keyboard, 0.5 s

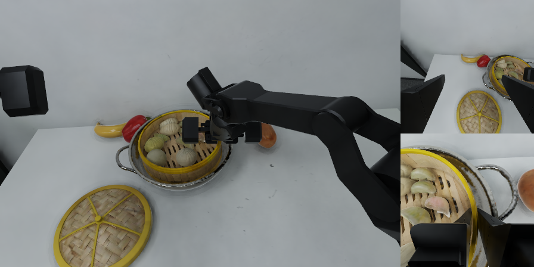R 15 475 463, -6 85 53, 100 7 0, 5. L -314 214 312, -6 65 76, 100 1 7, 86. Camera 549, -5 70 71, 100 8 0

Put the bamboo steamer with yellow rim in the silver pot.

R> d1 f8 x5
